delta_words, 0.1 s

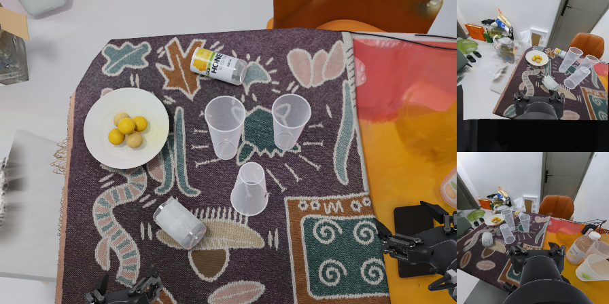R 291 921 295, -27 63 72, 94 1 35, 89. L -176 1002 211, -2 73 69, 97 -17 20, 84. Camera 1143, 0 91 40, 100 0 0

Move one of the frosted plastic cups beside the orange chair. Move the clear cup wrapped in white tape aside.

R left 46 down 21 away 54 tipnear 1 ccw 2 L right 22 down 3 away 30 tipnear 7 ccw 7 tipright 6 close 1
